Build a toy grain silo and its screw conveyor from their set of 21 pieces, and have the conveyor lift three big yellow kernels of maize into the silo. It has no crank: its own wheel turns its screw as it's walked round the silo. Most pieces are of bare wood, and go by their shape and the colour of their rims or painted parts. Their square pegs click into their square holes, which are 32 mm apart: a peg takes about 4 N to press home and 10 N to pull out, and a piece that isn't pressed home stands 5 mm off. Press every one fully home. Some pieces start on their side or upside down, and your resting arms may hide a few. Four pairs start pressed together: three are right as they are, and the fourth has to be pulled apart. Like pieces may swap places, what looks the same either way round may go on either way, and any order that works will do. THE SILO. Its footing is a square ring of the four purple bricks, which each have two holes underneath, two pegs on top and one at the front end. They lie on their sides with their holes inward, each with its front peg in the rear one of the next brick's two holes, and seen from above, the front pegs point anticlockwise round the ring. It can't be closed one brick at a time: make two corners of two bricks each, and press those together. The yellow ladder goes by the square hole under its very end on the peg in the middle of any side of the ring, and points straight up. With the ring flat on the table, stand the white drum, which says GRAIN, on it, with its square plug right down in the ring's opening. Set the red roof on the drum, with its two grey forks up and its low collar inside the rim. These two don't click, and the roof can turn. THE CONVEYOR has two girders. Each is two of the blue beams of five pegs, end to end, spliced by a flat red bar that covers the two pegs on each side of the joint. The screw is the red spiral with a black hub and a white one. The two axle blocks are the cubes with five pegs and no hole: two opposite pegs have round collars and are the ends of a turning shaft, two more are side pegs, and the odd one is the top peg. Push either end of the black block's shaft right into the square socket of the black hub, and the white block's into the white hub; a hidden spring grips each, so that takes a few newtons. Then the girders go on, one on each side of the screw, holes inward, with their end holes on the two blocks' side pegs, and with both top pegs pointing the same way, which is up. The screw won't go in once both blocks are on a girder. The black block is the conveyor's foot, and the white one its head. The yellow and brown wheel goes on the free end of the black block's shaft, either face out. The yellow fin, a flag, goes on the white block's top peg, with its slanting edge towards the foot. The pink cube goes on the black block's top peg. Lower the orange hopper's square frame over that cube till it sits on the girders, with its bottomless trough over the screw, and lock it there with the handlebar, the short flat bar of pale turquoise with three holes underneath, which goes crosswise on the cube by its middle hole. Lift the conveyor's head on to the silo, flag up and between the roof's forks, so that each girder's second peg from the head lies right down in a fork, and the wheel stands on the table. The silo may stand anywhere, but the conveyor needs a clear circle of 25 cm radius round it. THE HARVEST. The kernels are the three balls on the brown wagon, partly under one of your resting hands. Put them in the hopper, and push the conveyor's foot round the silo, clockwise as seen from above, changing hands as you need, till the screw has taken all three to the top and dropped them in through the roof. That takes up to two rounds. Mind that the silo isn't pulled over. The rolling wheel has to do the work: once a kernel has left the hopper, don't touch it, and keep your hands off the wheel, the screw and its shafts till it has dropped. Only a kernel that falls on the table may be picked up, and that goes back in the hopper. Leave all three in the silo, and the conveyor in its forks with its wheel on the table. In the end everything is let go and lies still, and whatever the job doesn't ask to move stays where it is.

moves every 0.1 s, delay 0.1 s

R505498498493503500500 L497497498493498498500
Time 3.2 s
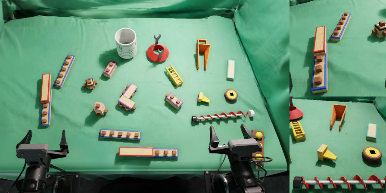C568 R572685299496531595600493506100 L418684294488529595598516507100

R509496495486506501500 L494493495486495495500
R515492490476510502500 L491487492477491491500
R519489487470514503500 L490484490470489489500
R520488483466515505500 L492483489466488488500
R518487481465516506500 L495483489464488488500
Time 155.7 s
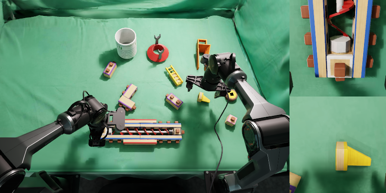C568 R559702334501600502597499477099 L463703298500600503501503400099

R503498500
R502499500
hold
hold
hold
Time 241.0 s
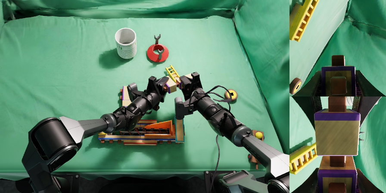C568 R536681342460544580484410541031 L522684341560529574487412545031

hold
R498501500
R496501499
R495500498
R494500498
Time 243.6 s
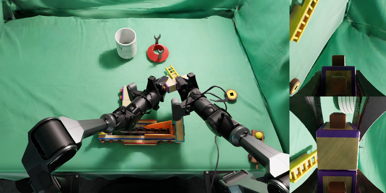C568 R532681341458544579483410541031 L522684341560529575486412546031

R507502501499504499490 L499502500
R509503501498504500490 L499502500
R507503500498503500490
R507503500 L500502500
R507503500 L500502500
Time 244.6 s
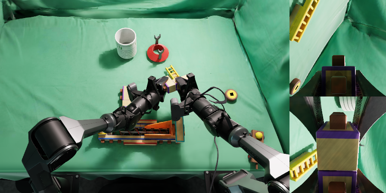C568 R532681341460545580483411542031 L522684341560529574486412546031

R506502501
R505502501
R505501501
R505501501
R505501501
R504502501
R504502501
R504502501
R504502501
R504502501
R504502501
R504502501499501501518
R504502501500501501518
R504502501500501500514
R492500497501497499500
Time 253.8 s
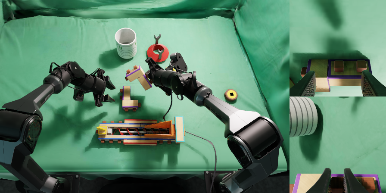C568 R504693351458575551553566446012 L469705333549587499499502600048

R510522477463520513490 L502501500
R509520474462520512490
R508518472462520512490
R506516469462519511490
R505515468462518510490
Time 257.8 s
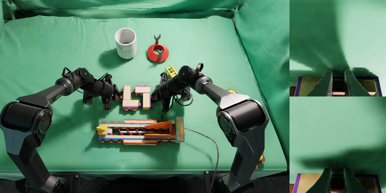C568 R508714333452587499504501400012 L476715333551586499498502600013

L499500499500500500489
L500501499500501500490
L500503499
L500503499
L500502499
L500502499
L500502499
L500502499
L500502499
L500502499
L500502499
L500502499
L500502499
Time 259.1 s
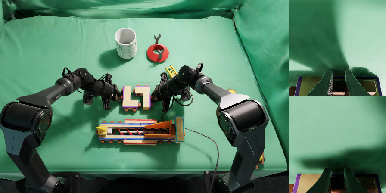C568 R508714333452587499504501400012 L476715333551586499499502600013

L500502499
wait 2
R500500500500500500514 L500501499499501501514
R500500500500500500505 L500501499499501501505
hold
R499497505
R499497505
R499497505
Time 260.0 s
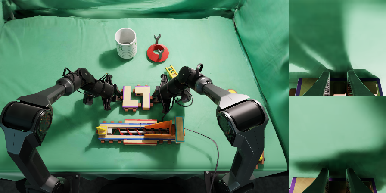C568 R508715332452588497504499400018 L476715333550586499499502600018

R499497504
R499497504
R499497504
R499498504
R499498503
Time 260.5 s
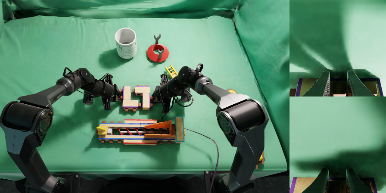C568 R508715332452588497504499400018 L476715333550587498500502600018

R499499503
R500499502
hold
hold
hold
R500500500500500500483 L499501501500499500483
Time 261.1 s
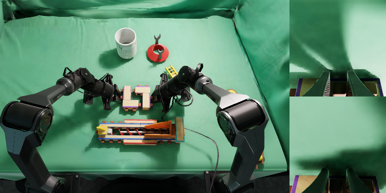C568 R508714333452587497504499400018 L476715333550587498500502600018

R500500500500500500483 L499503501500500500483
R499497499 L499503500500500500488
R499495499 L499503500500500500488
R498498499500501500500 L499503500501500500488
R498500500 L499503500
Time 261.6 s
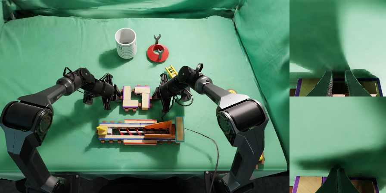C568 R508714333452588497505500400000 L476715333550587498500502600013

R498501500 L499503500
R499502499 L499503500
R497502499 L499503500
R495502499 L500502499
R492502498 L500502499
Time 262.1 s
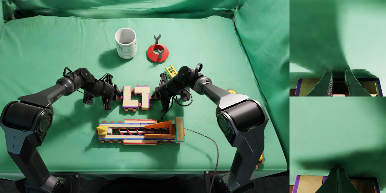C568 R507714333452588498505501400000 L476715333550586498500502600013

R490501499 L500502499
R492501500 L500502499
R495501500
R495501499
R495501499
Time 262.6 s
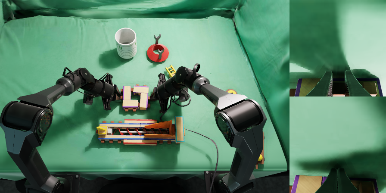C568 R506715333452588498505500400000 L476715333550586499500502600013

R495501499
R495501499
R495501499
R496501499
R496500499
R496500499
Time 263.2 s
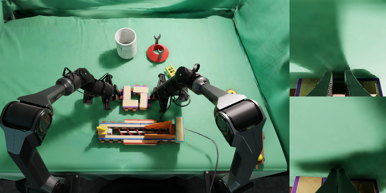C568 R506715333452588498504500400000 L476715333550586499500502600013

R497500499
R497499499 L501502499
R498499499 L501502499
R498499499 L501502499
R498499499 L501502499
R498499499 L501502499
R498499499 L501502499
R498500499 L501502499
L501502499
R500488499505494500540 L502502499
R500476498510488499540 L502502499
R504458498518479496540 L503501497
R508441500525472494540 L505502495499503500490
R512431500530469492540 L505502494499503500490
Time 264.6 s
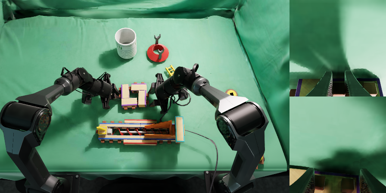C568 R504706331454589502522514403062 L475715334550586501497501600013

R520433498530468489528 L503502496
R531440496529470484512 L501501497
R536441495529472482500 L501502497
R540441495529474481500 L501502498
R541442494528476481500 L501502498
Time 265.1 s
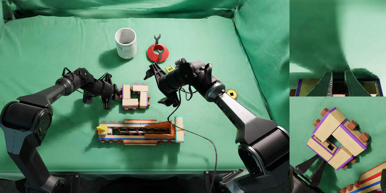C568 R509679328460589520563543435090 L475715334550586500498500600013

R539451496525481482500 L500502498
R537459496521486483500 L500502498
R532472498515491487500 L501501498
R528480500511495489500 L500502498
R523489503507498492500 L500502498
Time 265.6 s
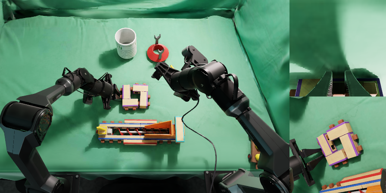C568 R516664326466587534580546462090 L475715334550586500498500600013

R520495504504500494500 L500502498
R518498505503501496500 L501501498
R517498505503501496500 L500501498
R517498505502502496500 L500502498
R516498505502502496500 L500502498
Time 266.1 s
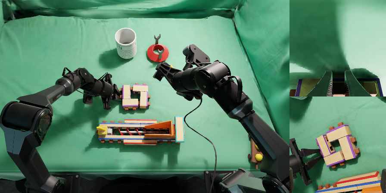C568 R518662326467587536582545466090 L475715334550586500498500600013

R514499504502502497500 L500501498
R510499503 L500502498
R506500502 L500502498
R503502501 L500501498
R501503500 L500501498
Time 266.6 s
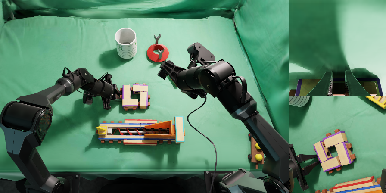C568 R521661327470587539583544466090 L475715334550586500498500600013

R500503499 L500502498
L500502498
L500502498
L500501498
L500502498
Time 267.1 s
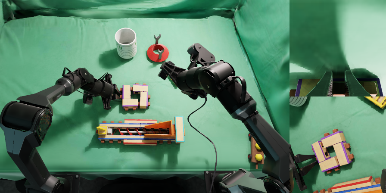C568 R522662327470587538583543466090 L476715334550586500499500600013

R498505502501493497460 L499488498
R497510503501486494460 L498474498
R495519504502474491460 L498481498
R493527506502467489476 L497489501
R492531506503462489489 L500495506502498498490
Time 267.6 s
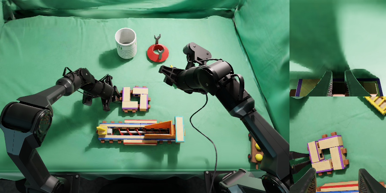C568 R522666328470589534593536488034 L475715331548587496501503600013

R491532506503461490500 L502501506502498498490
R491531506504460491500 L502500507501497498490
R491530507505459492500 L501498506501497498490
R491530507507459494500 L500498505500497499490
R491530507507459496500 L499498505500497499490
